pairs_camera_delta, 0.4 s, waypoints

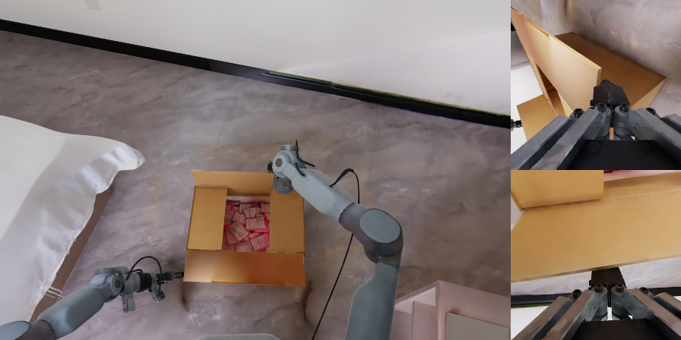R 84 -3 1358, -7 4 100, -99 -9 -7, 0. L -261 393 1301, 76 4 65, -61 38 70, 0. Camera 1525, -2 -48 -88

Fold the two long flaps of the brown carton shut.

R: position x=-5 y=+68 z=-26 rotation rx=-6.1 ry=+0.5 rz=-1.9 | L: position x=+25 y=-100 z=-60 rotation rx=+4.7 ry=-15.3 rz=+5.2
